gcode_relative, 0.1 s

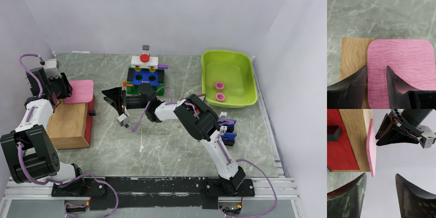R 347 216 157, -8 100 1, -1 -1 100, 46. L 391 391 152, 84 -1 -55, 7 -99 12, 31. Camera -178 0 946, 51 -3 -86, -1 -100 4

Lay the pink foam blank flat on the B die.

T1 G91 G1 X-0.2 Y1.4 Z-0.4 A0.2 B-0.1 C0.3 S45.8
T2 G91 G1 X0.0 Y0.0 Z0.0 A0.0 B0.0 C0.0 S30.0
